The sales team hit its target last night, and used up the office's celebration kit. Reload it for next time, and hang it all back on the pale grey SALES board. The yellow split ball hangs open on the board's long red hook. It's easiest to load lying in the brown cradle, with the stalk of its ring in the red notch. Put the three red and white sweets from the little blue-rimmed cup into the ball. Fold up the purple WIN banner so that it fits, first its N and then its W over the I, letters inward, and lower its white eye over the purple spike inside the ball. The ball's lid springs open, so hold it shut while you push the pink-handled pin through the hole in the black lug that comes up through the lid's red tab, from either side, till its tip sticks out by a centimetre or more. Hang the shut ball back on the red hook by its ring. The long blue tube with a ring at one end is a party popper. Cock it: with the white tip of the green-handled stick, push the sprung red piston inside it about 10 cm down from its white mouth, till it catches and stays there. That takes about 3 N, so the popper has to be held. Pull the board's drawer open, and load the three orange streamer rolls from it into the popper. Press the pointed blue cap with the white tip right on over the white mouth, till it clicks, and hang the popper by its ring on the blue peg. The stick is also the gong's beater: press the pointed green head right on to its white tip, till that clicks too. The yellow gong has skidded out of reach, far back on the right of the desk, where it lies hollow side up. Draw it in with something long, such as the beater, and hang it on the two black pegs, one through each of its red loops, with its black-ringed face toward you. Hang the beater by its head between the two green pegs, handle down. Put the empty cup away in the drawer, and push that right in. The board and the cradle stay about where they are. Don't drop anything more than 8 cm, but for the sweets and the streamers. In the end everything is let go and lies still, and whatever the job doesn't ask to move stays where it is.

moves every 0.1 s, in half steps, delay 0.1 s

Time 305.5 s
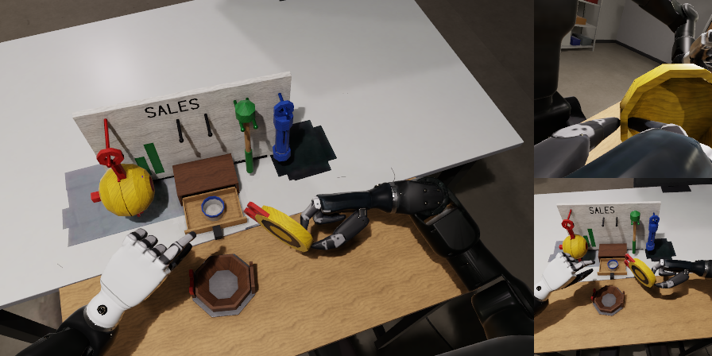C560 R515674314442509419420473554005e597682289 L469663312566520573528404501035e402647239

R488488484491496512498e501500498 L515522491505506495500
R491494487494496509498 L505518497
R493490488494496509498 L503514497
R491488487491496510498 L502510499e504526485
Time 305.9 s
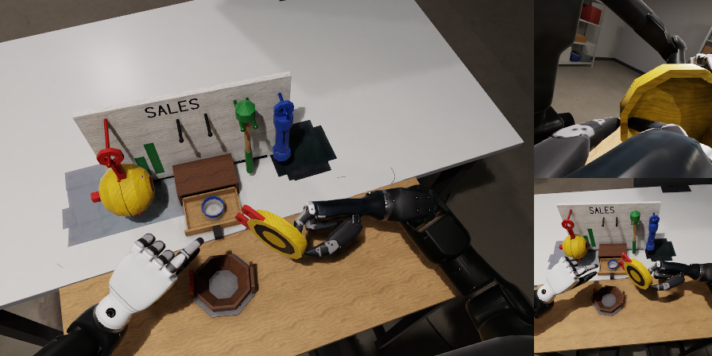C560 R512672311444499417421470553005e595684288 L471664311569514571526404494035e404656237

R491490487491498510498 L504508499e505532481
R491490487492498508498 L501510496495502497500
R493490488494496509498 L503512497
R493490488494496509498 L502504499
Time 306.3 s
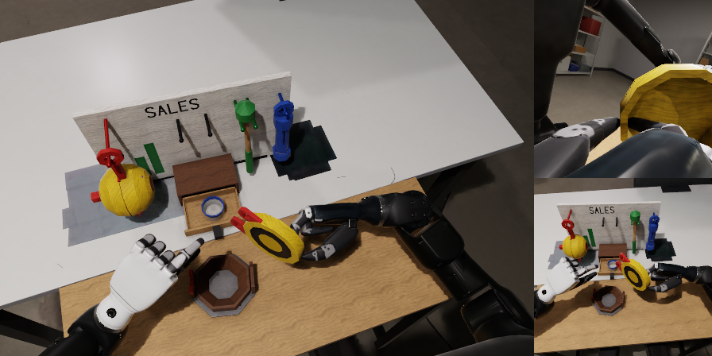C560 R511671309446492416422468554005e593685286 L471665311569515571526404495035e405659235

R494492492496498507498 Le506526483
R499496496 Le505526483
R501496498e507494504 L498504499
R502494501e507494506 L501508498
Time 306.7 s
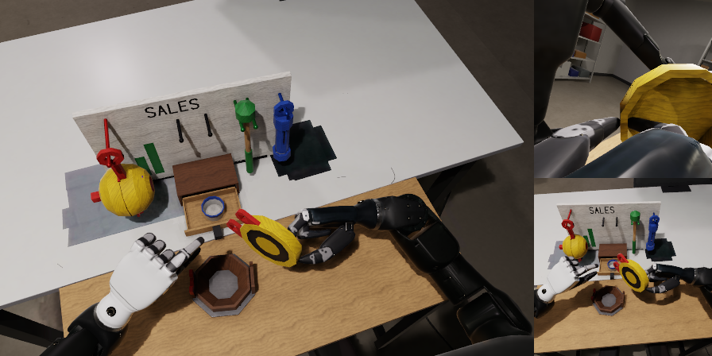C560 R510670307447488416423467554005e592686286 L471664311569514571525403494035e405661234

hold
R502496501
R500498500
hold
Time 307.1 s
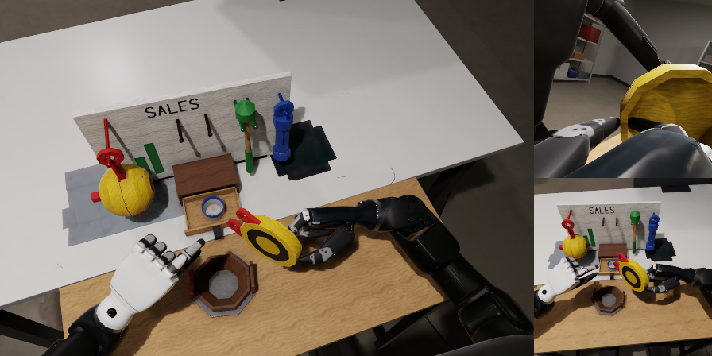C560 R510670307447488416423466554005e593686286 L471665311569515570526403495035e405662233

hold
hold
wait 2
L517500513
L537500524500502500500
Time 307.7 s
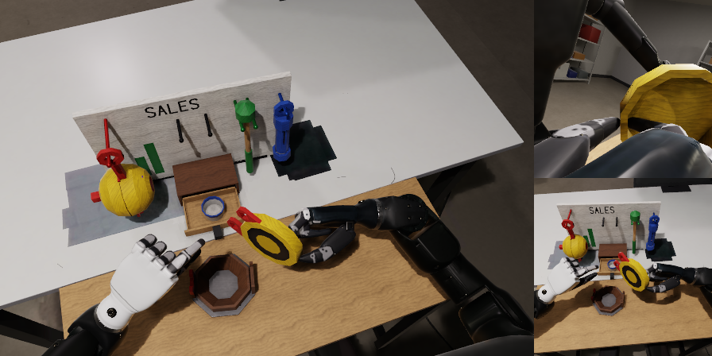C560 R510670308447488416423466554005e593686286 L472665311569515570526404495035e406663234

L546496529502504501500
L542494528e531530525
L530494520502502501500e526532513
L523496516
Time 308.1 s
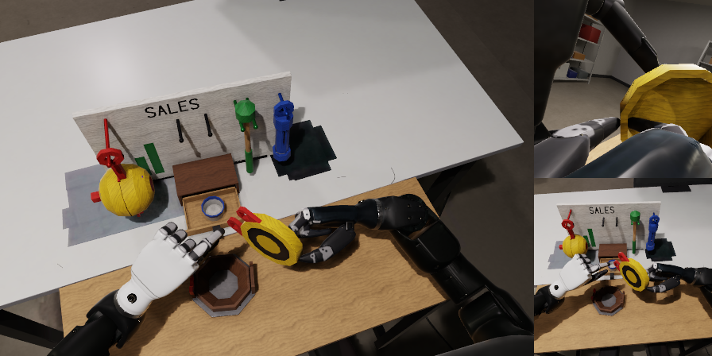C560 R510670308447488416423466554005e593686286 L479665316571516569527404494035e410666239

L517502515
L517502513
L512500509
L510498509
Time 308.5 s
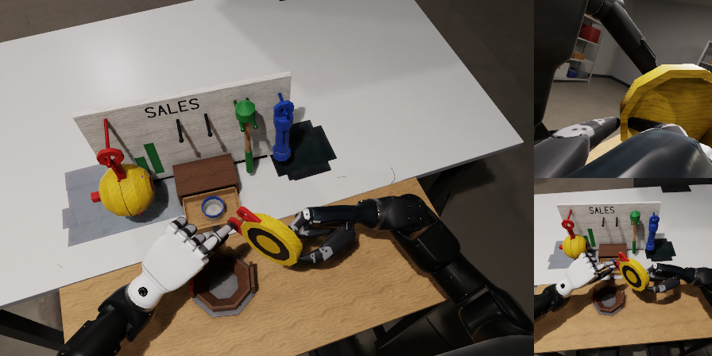C560 R510670308447488416423466554005e593686286 L483666318571516569526404495035e413669241

L510500511e515514506
L512500511e516516508
L512500511
L509502506
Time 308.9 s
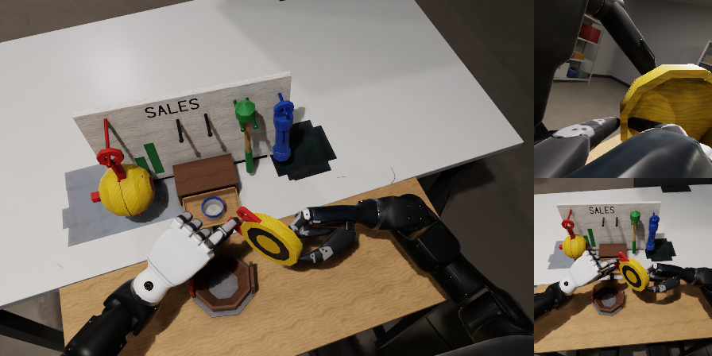C560 R510670308447488416423466554005e593686286 L484665321571515569527404494035e415671242

L503500503500502500461
L502500501500502500461
L500498500502500501479
L500498500502500501479
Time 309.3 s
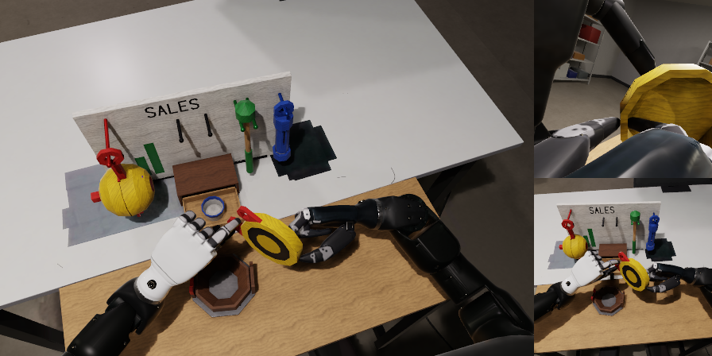C560 R510669308447488416423466554005e593686286 L485666321571516568527404495026e416671243

L500498500502500501479
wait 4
R500500500500500500529
R500500500500500500529
R500500500500500500516
R500500500500500500505
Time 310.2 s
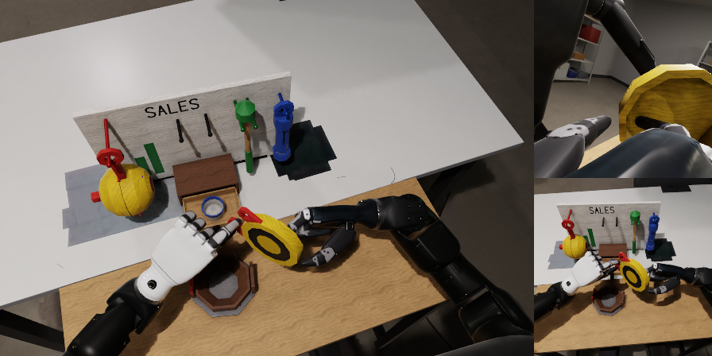C560 R510669308447488416423466554022e593686286 L485666321571516568527404494026e416671243

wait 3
R515504522
R529508547
R525514548504500491500
R515516537512502485500
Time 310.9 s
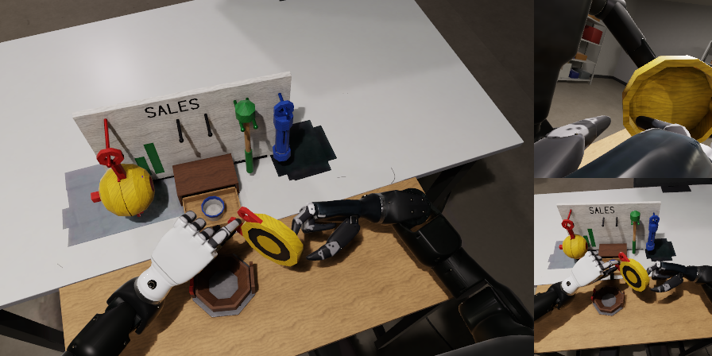C560 R513672312447488416422467554023e593684288 L485666321571516568527404494026e416671243

R505522520520500478500
R501528511524498471500
R498528506525498469500
R497524505526498470500
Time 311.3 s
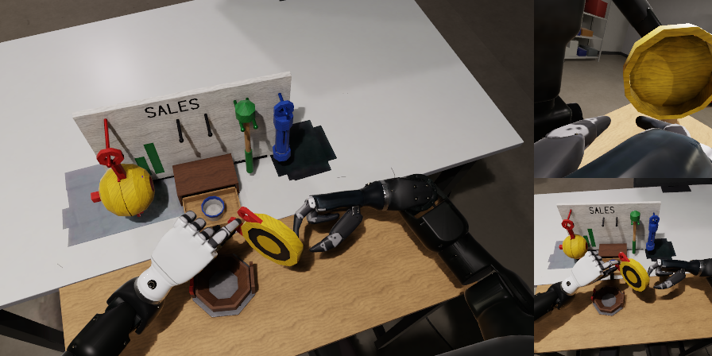C560 R514677316447508416417474550023e594679293 L485666321571516568527404494026e416671243

R496526507528500472496e521464524
R498526508529500475500e519464522
R506528510530498473500 L490498514503494513490
R506526510531498475500 L479498526506486526490
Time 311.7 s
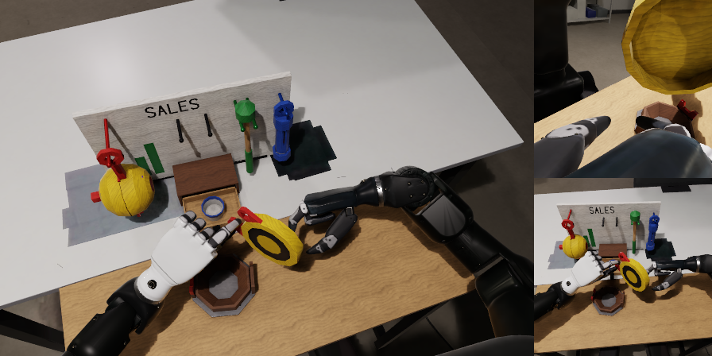C560 R513683317452534420413481545023e597673296 L485666321571516569528404494026e416671243

R503524511531500477500 L471496532508482533490e482476499
R503524511531500477500 L472494530508482533490e482476499
R505524512532498479500 L472492530508482533490
R505522512534496482500 L472492530508482533490
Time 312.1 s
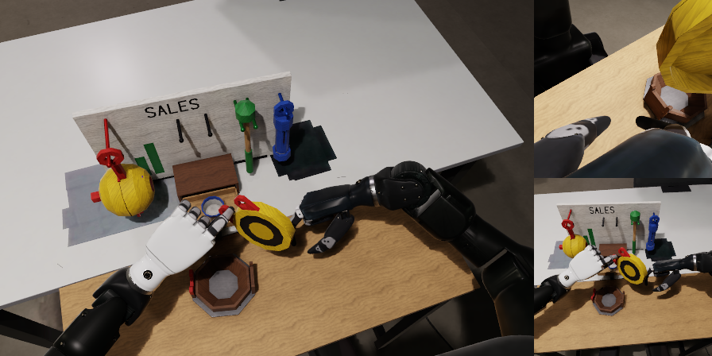C560 R514690319460559430410487541023e599669299 L481667327557527577548413494026e413667244

R507522514534496482495 L471492532508482533490
R507520514533494484495 L474494530507484535490
R507516514533494484500 L474494530507484535490
R507516514533494484500 L473490532510482534490
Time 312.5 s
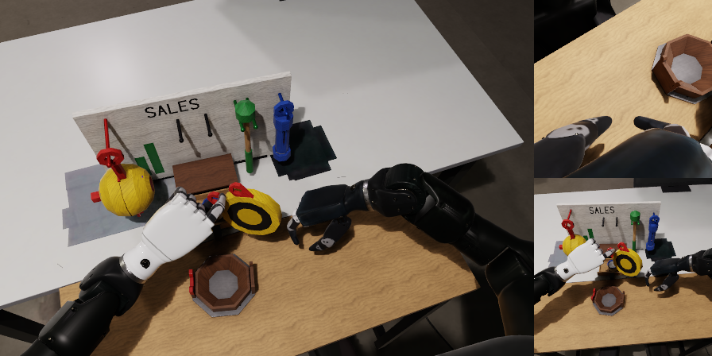C560 R516695322471579446407490536020e600667300 L476666334540534585568427497026e410661245

R506514516535492486500 L474490530510482534490
R506514516536490489500e511482507 L474492530508482533490
R507512514536490491494e511484505 L474492530508482533490
R509512515536490489494 L474492530508482533490
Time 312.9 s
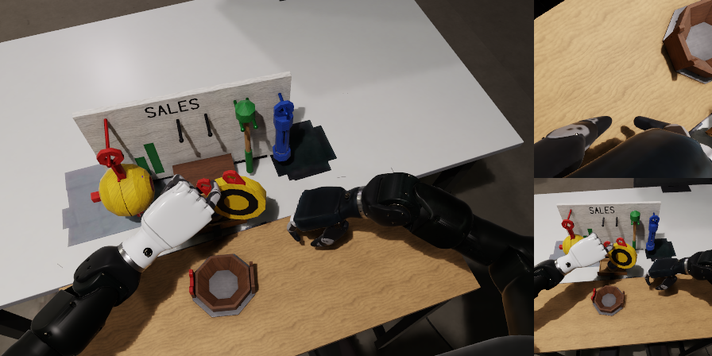C560 R517698326481592466405491528018e600664301 L471666340521537591583444503026e409655247

R509510515536488489500 L475492531508484533490e503488511
R506510510534486490500 L474490530508484533490e505490514
R506508510533486492500 L475492531508482531490
R504506509533484494500 L479494532508482533490
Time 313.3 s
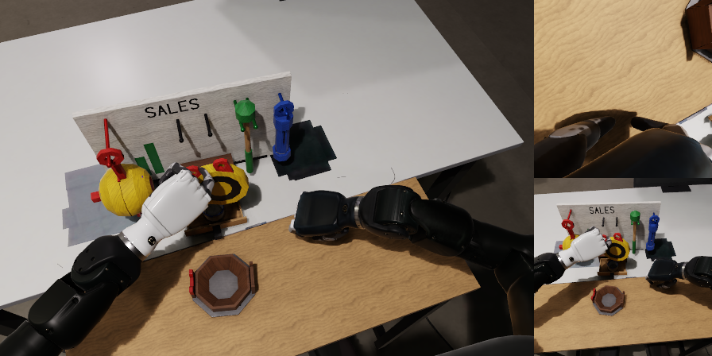C560 R519700330490599491402492519014e602663301 L465665346501534594593465512026e409652250

R504506507533482494500e516484502 L484496531506484533490
R505508505531484494500e515480504 L484496529506486531490
R507506504518490494500 L491496520505490520490
R503500503513492497495 L493500519502494509490
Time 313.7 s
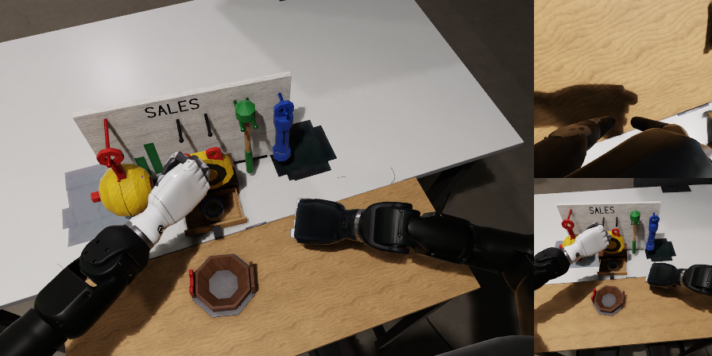C560 R519702331494599511400494506014e604661301 L461664351484528595596483521026e411649253

R501500504513492499495 L495504519500498506490
R502502501511492499500 L493506519500498506490
R502502501509492498500e509482506 L496506515
R502502499509492498500e508478508 L496506515
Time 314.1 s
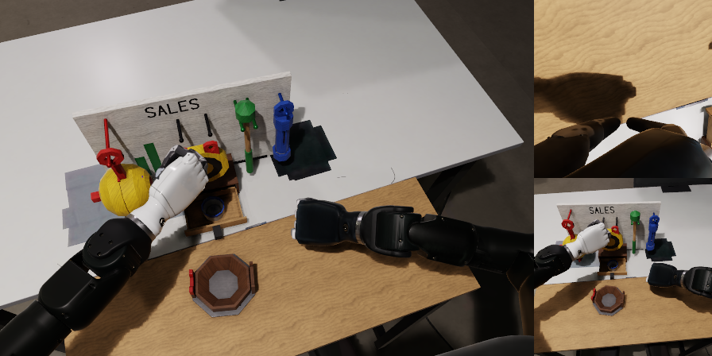C560 R519702332494598519400494501005e605660301 L460664355481526595596486523025e412648255

R503498505511494499500 L496504515501498504490
R501498504508496500500 L497504512
R501500502515488498500 L501502504
R501502502526480496500e512484501
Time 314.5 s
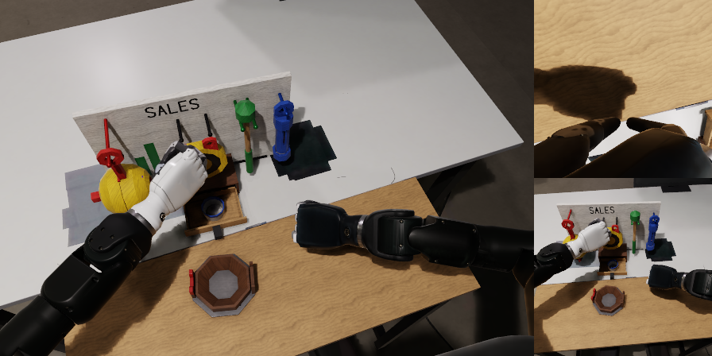C560 R520702333494596526400495495005e606658302 L459665357480526595596487523025e413648257

R502506499528478497496e514482502
R504504501530476497500
R504500501517486498500
R505504497
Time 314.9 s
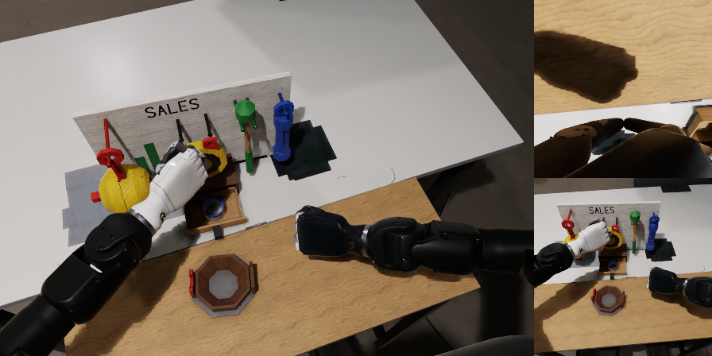C560 R519702334490590543402499480000e608656302 L459665357480526595596488523025e413648257

hold
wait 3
L500500506499502502490
L503500513499504502490
L504496516499506502490
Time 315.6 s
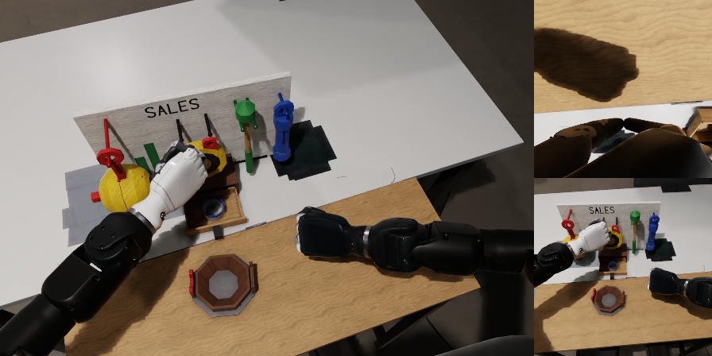C560 R520702333490590543402499479000e609655302 L459665358480526595597489523025e414648257

L504496516
L500496515
L500498515
L500500508
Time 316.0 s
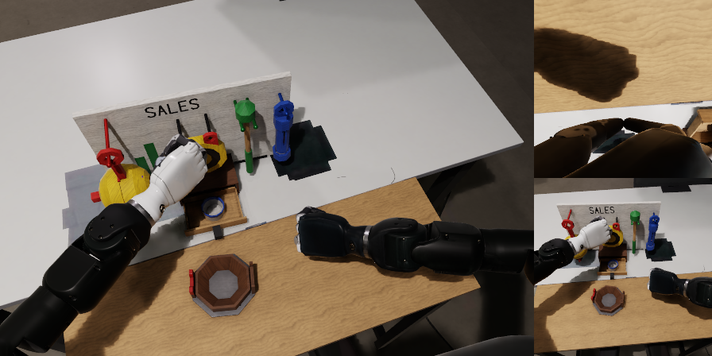C560 R520702333490590543402499479000e609655302 L459665361482526595597490521025e415647259

hold
hold
hold
L499502504
L497504510
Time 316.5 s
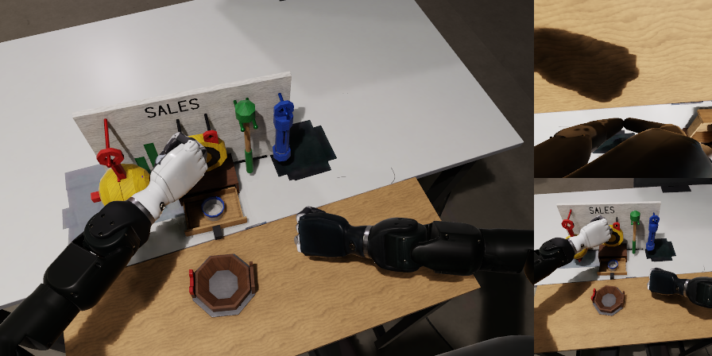C560 R520702333490590543402499479000e609655302 L459665362482526595597490521025e416647260

L497506512
L500504508
L500504508
L499502512
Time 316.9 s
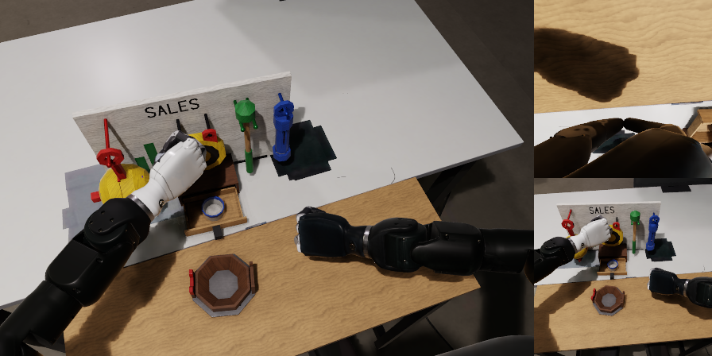C560 R520702333490590543402499479000e609655302 L458667363482526595597490521025e417648261

L498502514
L497500510
L499502510
L499502512
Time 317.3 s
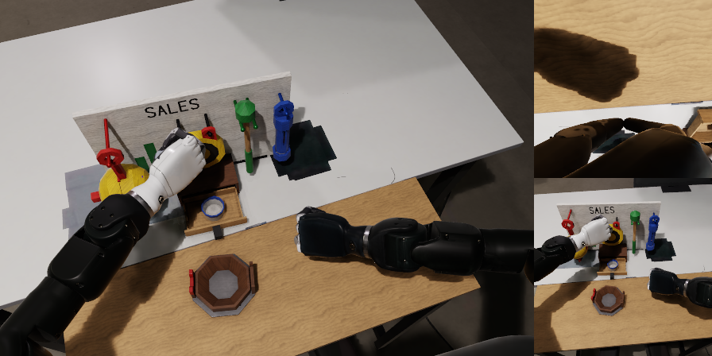C560 R520702333490590543402499479000e609655302 L458668365482527595597490521025e418648262

L499502510
L501500504
hold
hold
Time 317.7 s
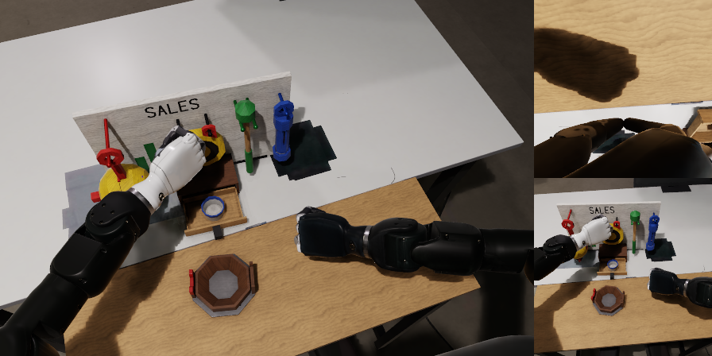C560 R520702333490590543402499479000e609655302 L458668367482526595597490521025e420649263

hold
L499498502502500501519
L499498502502500501519
L500500500500500500514
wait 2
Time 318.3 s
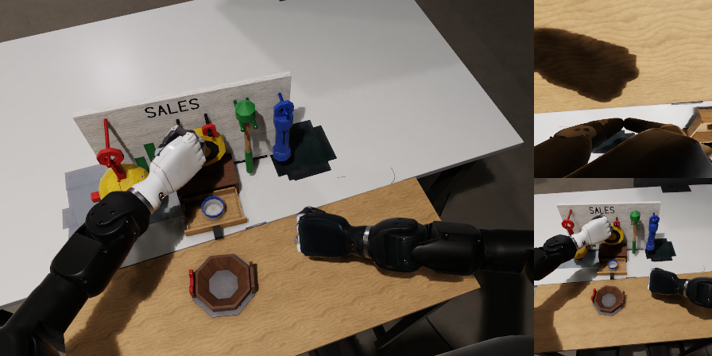C560 R520702333490590543402499479000e608655302 L457668367482526595597490521033e419648263

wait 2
R475502500488500497500 L504494476
R451504498477500494500 L510486453
R424500499482500497500 L506488446
R414498498490498499500e415486534 L497494450
R421502492492498500500e425484528 L494496459
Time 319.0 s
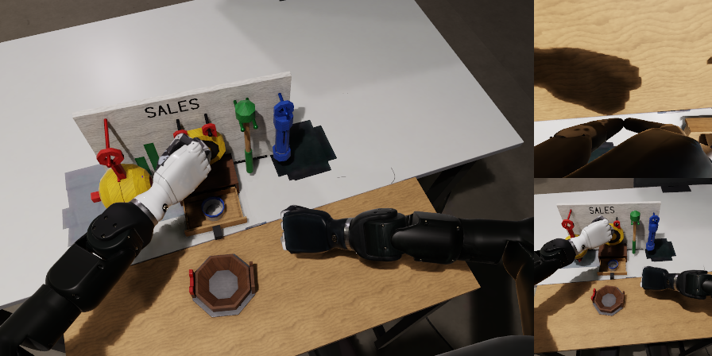C560 R512704333493595532402500480000e600655306 L461665360483525595597490520033e415647259

R422498496 L494490453
R419500495496498499500 L494488443
R424504491494498498500 L494488443
R422504490496498499500 L493488440
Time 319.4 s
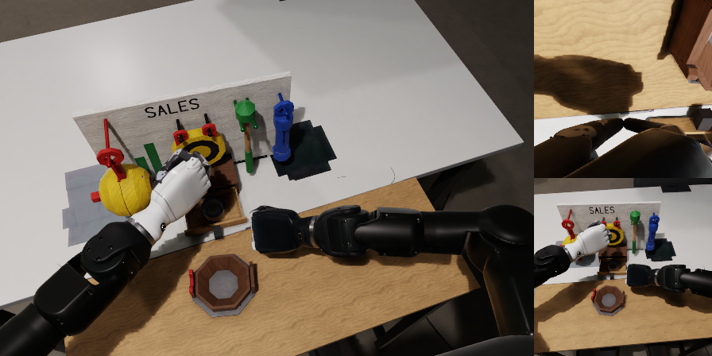C560 R498705332494596529402500479000e586654309 L462662350483525595597490520033e410646253

R421506488496500499500e418492506 L492486436
R429506488496500499500e426488506 L492488444
R426504491496498499500 L486492443498502499500
R421506492 L483494438498504499500
